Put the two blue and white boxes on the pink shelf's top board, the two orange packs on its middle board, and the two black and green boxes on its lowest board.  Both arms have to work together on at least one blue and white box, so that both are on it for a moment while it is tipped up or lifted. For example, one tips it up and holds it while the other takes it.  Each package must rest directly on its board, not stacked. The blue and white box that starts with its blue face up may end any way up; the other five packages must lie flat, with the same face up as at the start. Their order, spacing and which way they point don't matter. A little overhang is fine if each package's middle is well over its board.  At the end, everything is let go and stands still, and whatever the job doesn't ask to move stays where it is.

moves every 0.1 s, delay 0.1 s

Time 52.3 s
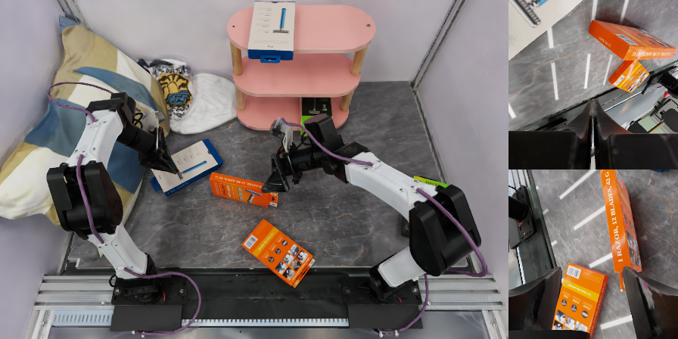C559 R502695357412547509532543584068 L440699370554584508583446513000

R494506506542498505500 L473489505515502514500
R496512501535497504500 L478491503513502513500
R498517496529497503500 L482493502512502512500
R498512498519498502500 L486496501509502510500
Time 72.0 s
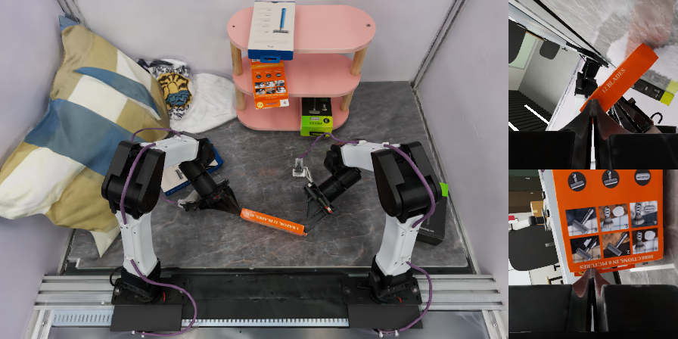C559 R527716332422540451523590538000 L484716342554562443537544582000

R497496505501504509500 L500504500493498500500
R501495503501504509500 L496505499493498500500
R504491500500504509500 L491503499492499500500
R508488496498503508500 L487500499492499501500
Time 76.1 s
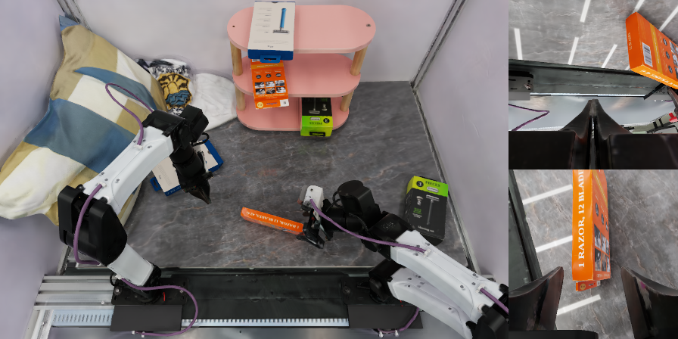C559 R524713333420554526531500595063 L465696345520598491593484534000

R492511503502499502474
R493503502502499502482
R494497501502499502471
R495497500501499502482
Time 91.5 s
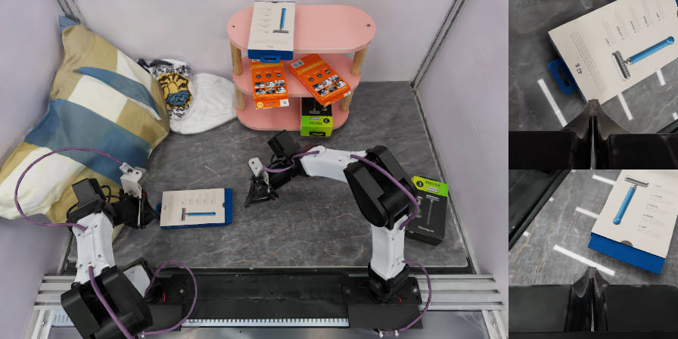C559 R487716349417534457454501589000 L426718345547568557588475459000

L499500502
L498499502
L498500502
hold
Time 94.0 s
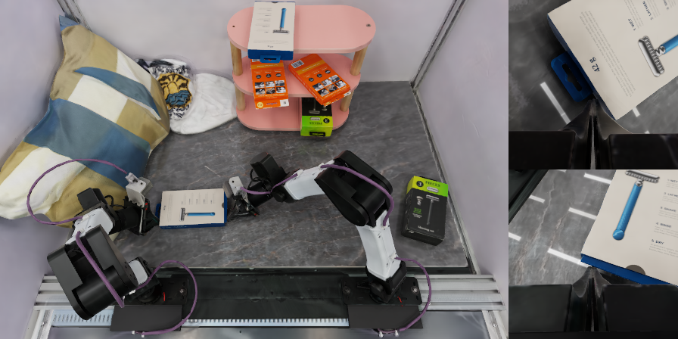C559 R473730345414535462460501592000 L424732346551567554584476451000

R488500503500501500500 L515500494497498498500
R490495504497503500500 L515498491491497494500
R491490504495505501500 L517495488487496491500
R493481505491508501500 L520489489482495487500
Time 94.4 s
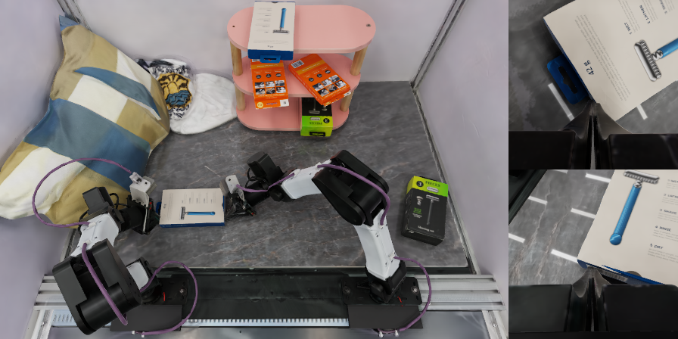C559 R472730345414535462462506592000 L425731347547568557586481453000

R495473507488511502500 L522481492479493485500
R500465511484514503500 L527476494473492482500
R506458515481518505500 L533475493468490479500
R514452519479522506500 L540475493463489477500
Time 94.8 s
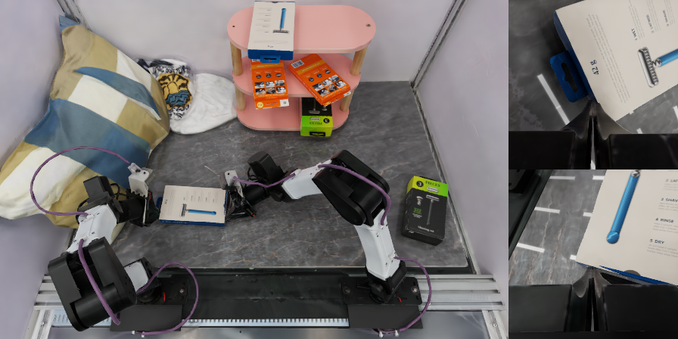C559 R473729344413534465472525593000 L426726350547572552587472459000

R519449522477524507500 L544474494460488476500
R525450524475525507500 L548473497457487476500
R529453525474526507500 L551471500456487476500
R535458526472527506500 L555471503455487476500
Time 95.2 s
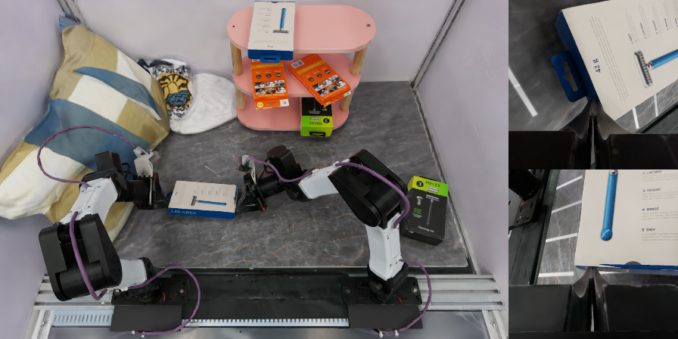C559 R481722349407528478495551586000 L434720354555576535583450477000

R538461526471528505500 L558470505454487476500
R541465527470529505500 L559470508454487476500
R542470527469529504500 L560468512455487475500
R541476527469529504500 L558468514456487476500
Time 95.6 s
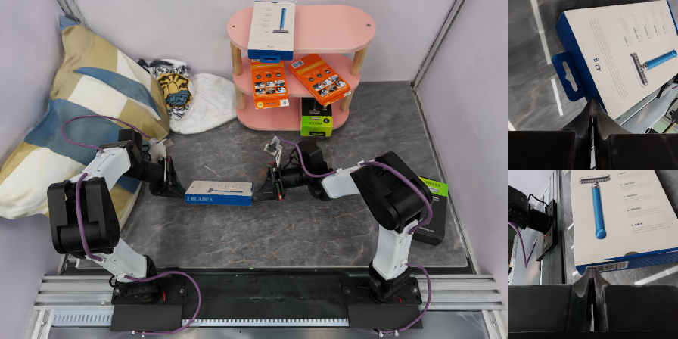C559 R494714356403523496516576564000 L447717360564576512576435506000

R538481527469528503500 L555469515457487477500
R534484527470527503500 L548472515458488478500
R530487526470526503500 L543474515459488479500
R525492523471524503500 L536477515462489480500
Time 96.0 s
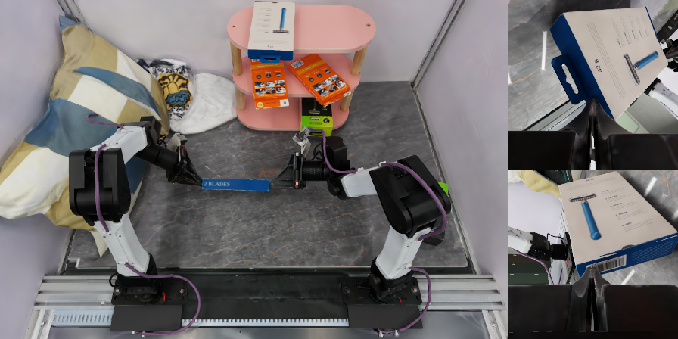C559 R506710365404524516528591532000 L458714368574567495563432537000

R521496520472522502500 L531480514464490482500
R515499516477517502500 L525483512470492485500
R512499514483514501500 L521485510475494487500
R507497509491509501500 L516486504483496491500
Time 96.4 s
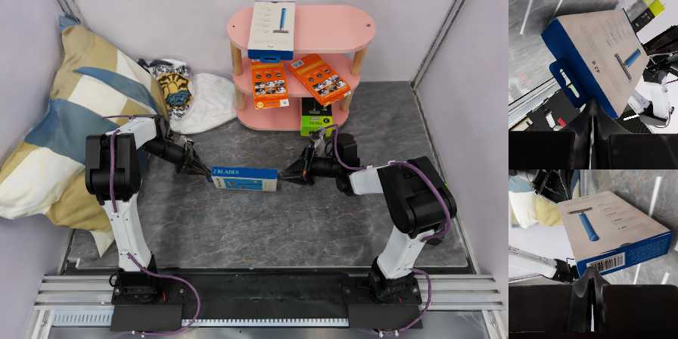C559 R512710371408528528530595502000 L463714375583554486550438560000

R504496507497506501500 L513487500489498494500
R503497505500503501500 L511489497493500495500
R502499504502503501500 L511492497494500496500
R502503503 L511495496494500496500
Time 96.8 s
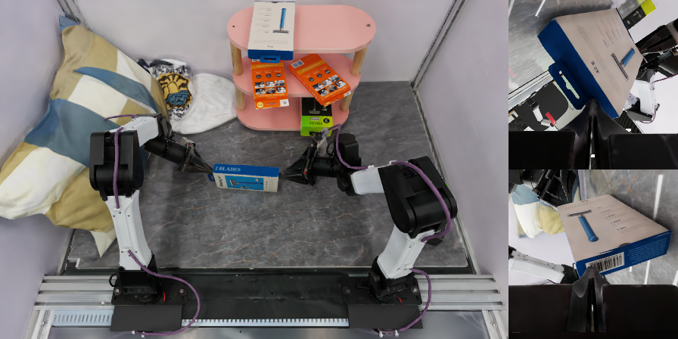C559 R513710372409530530530595494000 L464714376585550485546440565000

R502507503502502500500 L510498496494500496500
R506508502 L506499495494501497500
R509510500500501500500 L502500494493501497500
R513509498 L498497493493501498500
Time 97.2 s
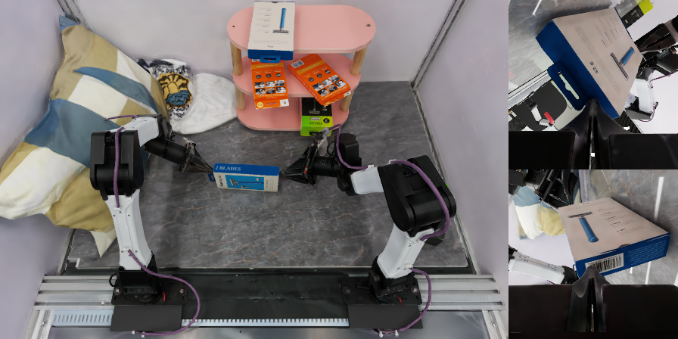C559 R513711373410529531529596495000 L465715377586548485545440566000

R516507496498500499500 L493494493493502498500
R518499493 L489484494495502499500
R520491492499498498500 L485476496496502500500
R515481491510493495514 L484473497501502504500
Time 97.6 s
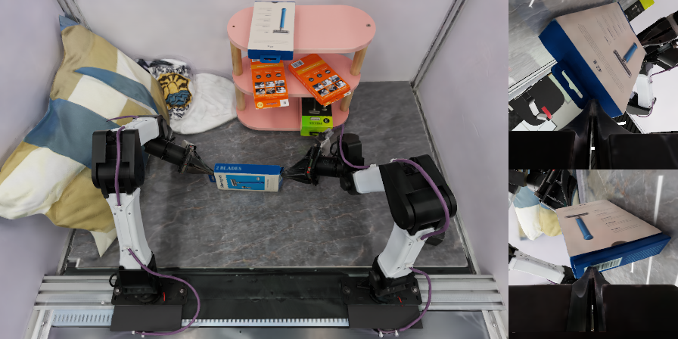C559 R516712373410531531530595492000 L464714376587546483544441568000

R508473492521487492506 L484473498506503508500
R501470495530482490513 L485475496510505511500
R497473496533479489500 L485473496514506513500
R496479494533478488524 L484472496517506514500
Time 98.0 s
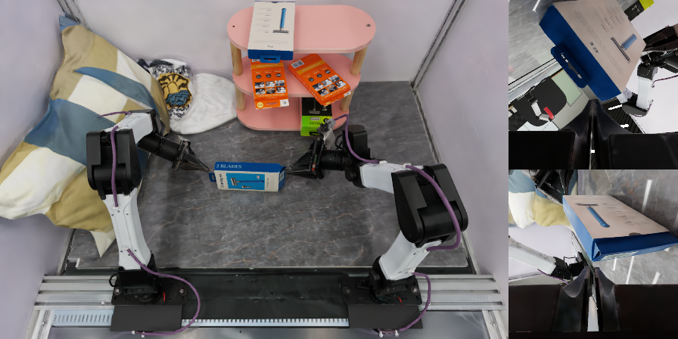C559 R518704373409531527536593511010 L460710377585550484547440565000

R494484490532477488518 L483474496517506515500
R494486489532477488531 L482477496517506516500
R496486489533477488519 L482479497518506516500
R497487491534477488529 L482480498518506516500
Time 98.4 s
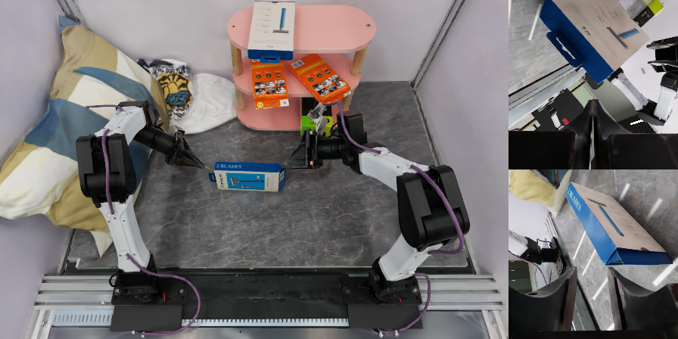C559 R515699374408535519540580545041 L457705376579560489556437554000

R498488491535477488516 L482480499519506517500
R498490492535477488522 L482480501520506517500
R499493493535477488511 L482480501521506517500
R498496496535478487510 L483480502522506517500
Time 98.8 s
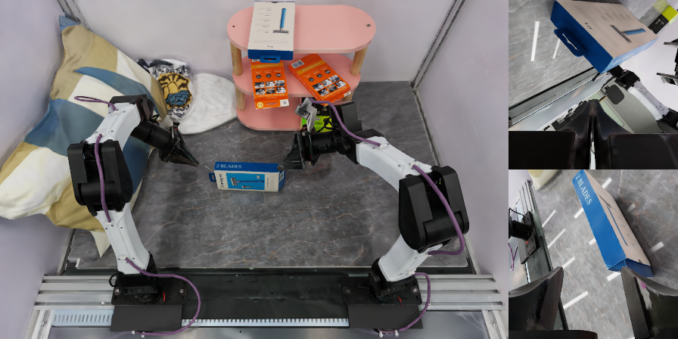C559 R513696372409540511534557575069 L454701376571570495565437542000

R498499498535478487500 L483480502522506518500
R497505499535479487500 L483481502522505518500
R496509500534480487500 L484482502521505518500
R496513499529482488500 L488485499519505516500
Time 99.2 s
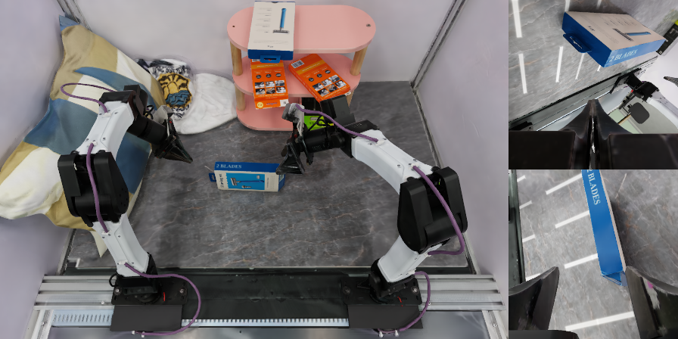C559 R511694372411546505520527594074 L450696377562578506574439528000

R496513499525485490500 L492488496516506515500
R498509501517490493500 L494493495511504512500
R501507502511495495500 L495496497507503509500
R503505502505498496500 L495498498504502507500
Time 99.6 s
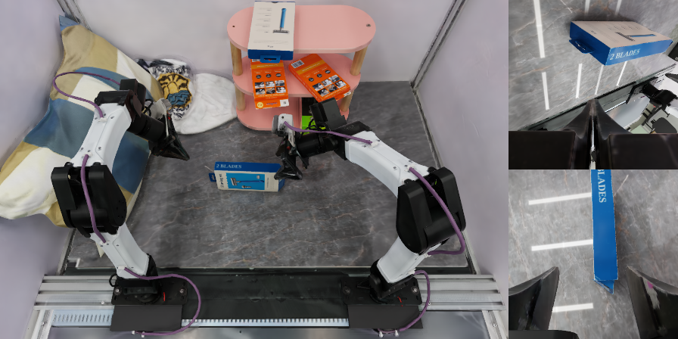C559 R509697371414551503507504600074 L449693377556582515580443517000

R503504501503499497500 L495498498503501506500
R503504500 L495498498503501505500
R502503500 L496498497503501505500
R502502500 L497497497503501504500
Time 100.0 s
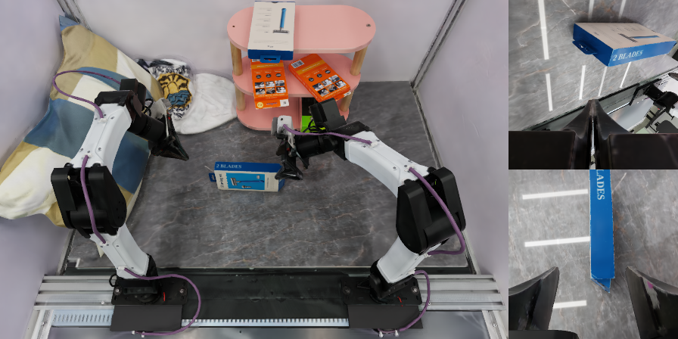C559 R509697371415553504505501600074 L448694377554583515582444516000

R501502500 L498496498502501503500
L499497499
hold
hold
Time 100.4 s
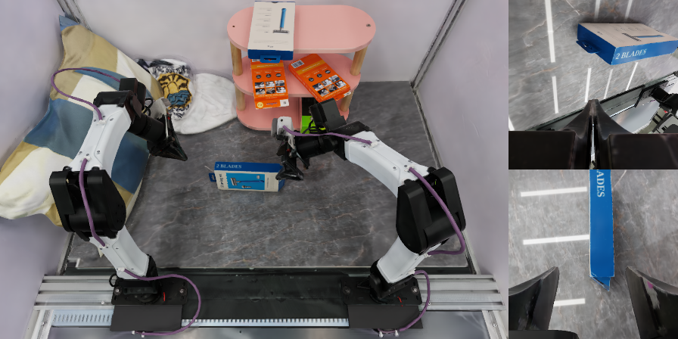C559 R510698371416554504505500600074 L447693376551584517584447514000

hold
hold
R495508509501500501500
R491517517503500502500
R490528517503500502500
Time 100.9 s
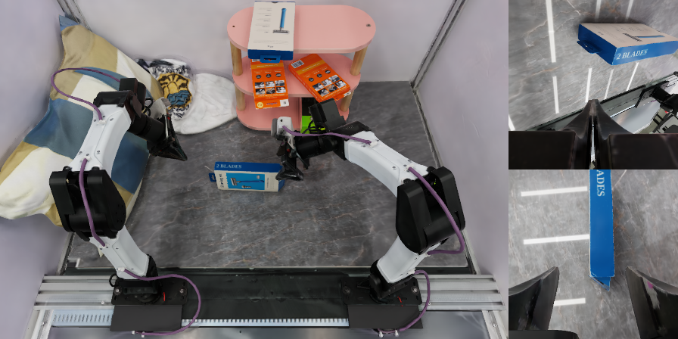C559 R509699372416554504505501600074 L447693376551585517584447514000

R489534514504501502500
R492534506503501502484
R495536500501501501484
R497527499500501501470
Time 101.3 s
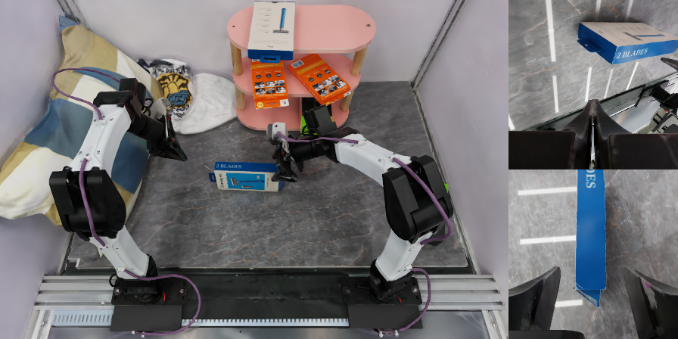C559 R507709375416554504504500600066 L447693376551585516584447514000

R499518500499501501482
R499509499500501501467
R500507499499501501479
R500507498499501501478
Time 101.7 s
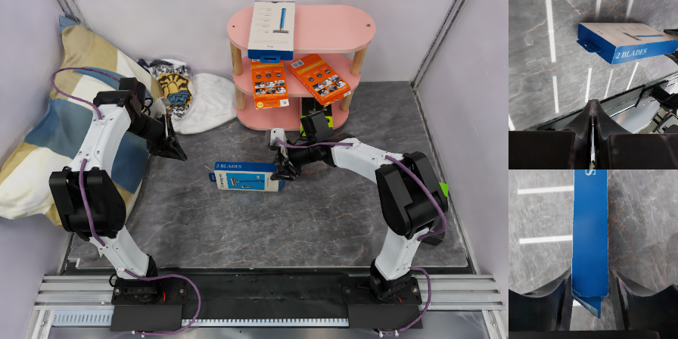C559 R506713375416554504504499600034 L447693376551585517584447514000

R501508498499501500486
R501509497499501500488
R501510496498501500489
R502504496498501499483
R503498496498501499483
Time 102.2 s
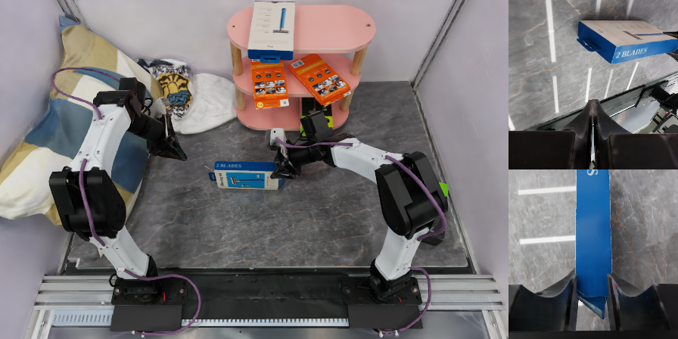C559 R506713375416554504504500600027 L447693376551585517584447514000

R506488497502503497474
R508478499505505495474
R518459496515508490474
R526442496525510487490
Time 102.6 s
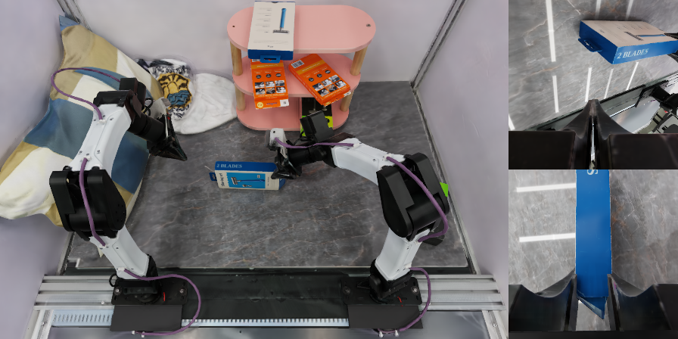C559 R507712374418557506506499600027 L447693376551585516584447514000

R533428493531511486490
R538426489533511486490
R542435487531513484490
R545443487528514483490
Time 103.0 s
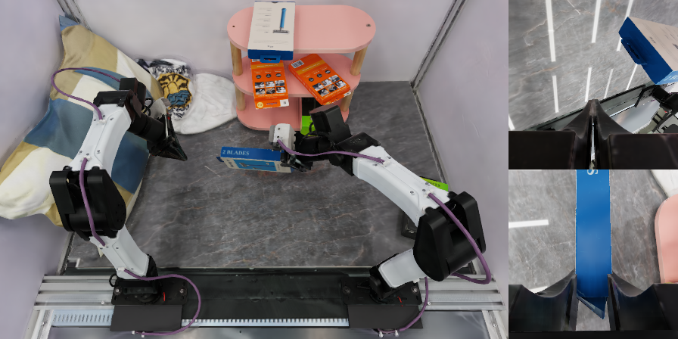C559 R514689372426559530513468594027 L447693376551585516584447514000

R546445490528516481490
R547439494528517481490
R546428498531518482490
R546419501533519483490
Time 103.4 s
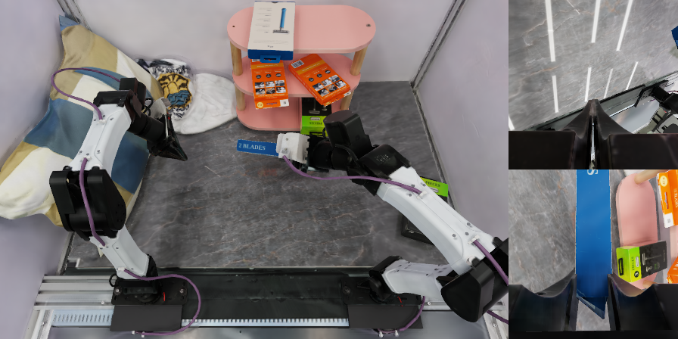C559 R525674366441561552514444582027 L447693376551584516584447514000

R547416503534520483490
R547415504534522483490
R547415507533524483490
R547414509533525484490
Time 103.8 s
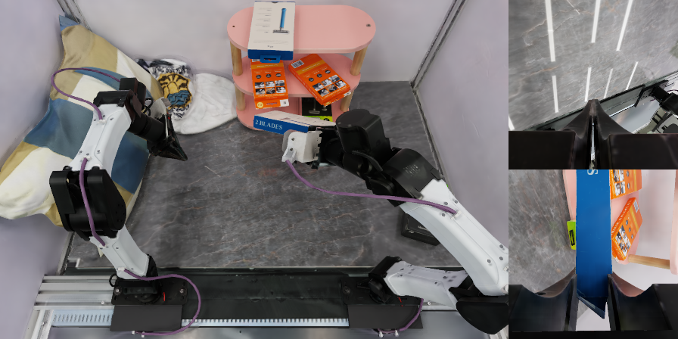C559 R534652365457551575512421560027 L447693376551584516584447514000

R547414514533527485490
R545415519532528486490
R541421528531529487490
R537421535531529490490
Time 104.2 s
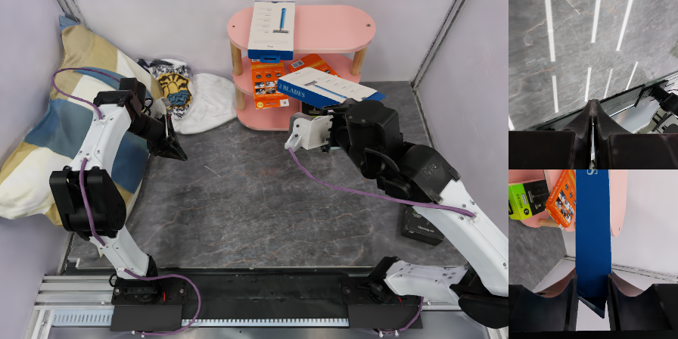C559 R544632368480534592505407535027 L447693376551584516584447514000

R533430548529528493490
R532437557528527496490
R527453565522520500490
R520466568517512503490
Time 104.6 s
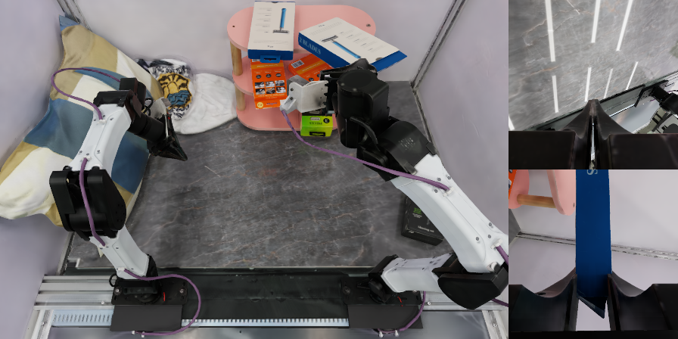C559 R549620384503517599496402517027 L447693376551584516584447514000

R516475567515507505490
R511481566514503507490
R508488558512502506490
R508493552511501506490
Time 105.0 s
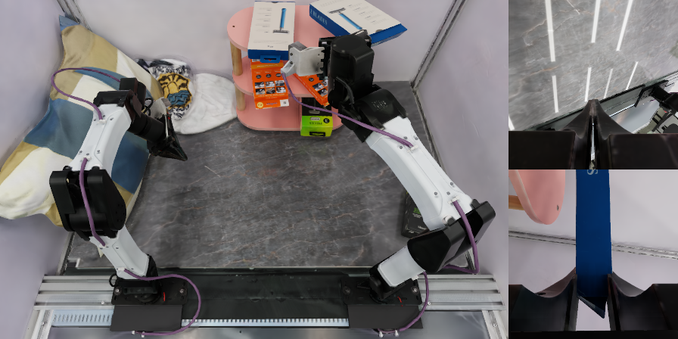C559 R553622407513514598494401514027 L447693376551584516584447514000

R508486531511501506490
R508477513512501506490
R508468501513501506490
R508463496514501507490
